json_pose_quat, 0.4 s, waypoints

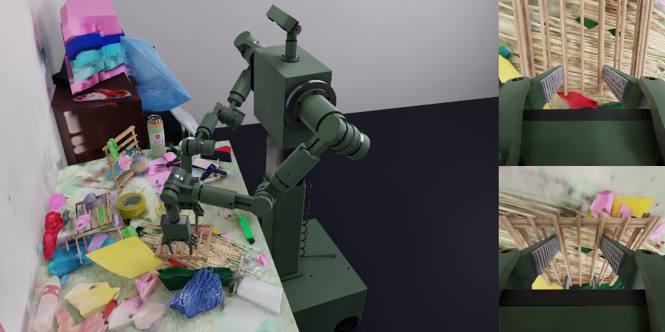R 501 72 44, 13 29 -95, -91 41 0, 63. L 550 185 47, -10 -24 -96, -92 40 0, 63. Base. Head 0 52. Camera 745 1442 1288, -29 -77 -56, -94 35 0
{"right": {"position": [0.501, 0.072, 0.044], "rotation": [0.133, -0.538, 0.828, 0.087], "gripper": 0.063}, "left": {"position": [0.550, 0.185, 0.047], "rotation": [0.112, 0.542, -0.829, 0.074], "gripper": 0.063}, "base": [0.000, 0.000, 0.000], "head": [0.000, 0.905]}

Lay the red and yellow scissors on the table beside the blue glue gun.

{"right": {"position": [0.502, 0.070, 0.043], "rotation": [0.133, -0.537, 0.828, 0.089], "gripper": 0.076}, "left": {"position": [0.549, 0.187, 0.046], "rotation": [0.112, 0.542, -0.830, 0.074], "gripper": 0.076}, "base": [0.000, 0.000, -0.001], "head": [0.000, 0.904]}
